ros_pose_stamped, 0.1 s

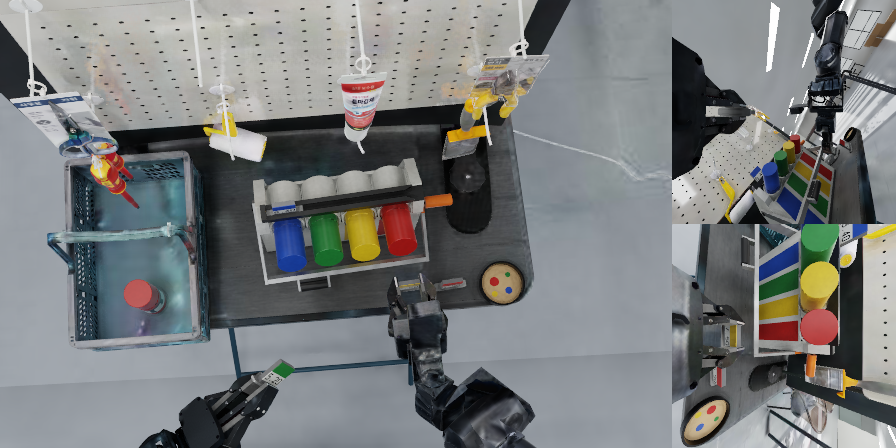R 520 -121 86, 86 8 -50, 10 -99 1, 34. L 358 107 274, 57 -78 26, 78 42 -47, 14. Camera 280 4 1603, 22 -1 -97, -4 -100 0
right_pose: {position: {x: 0.5201, y: -0.1207, z: 0.0861}, orientation: {x: -0.866, y: -0.048, z: -0.498, w: 0.021}}
right_gripper: {position: 0.0339}
left_pose: {position: {x: 0.3577, y: 0.1066, z: 0.2743}, orientation: {x: 0.132, y: 0.596, z: -0.523, w: 0.595}}
left_gripper: {position: 0.0138}

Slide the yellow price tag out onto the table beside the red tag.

right_pose: {position: {x: 0.5205, y: -0.1124, z: 0.0652}, orientation: {x: -0.866, y: -0.048, z: -0.497, w: 0.023}}
right_gripper: {position: 0.0321}
left_pose: {position: {x: 0.3576, y: 0.1065, z: 0.2744}, orientation: {x: 0.133, y: 0.596, z: -0.523, w: 0.595}}
left_gripper: {position: 0.0000}
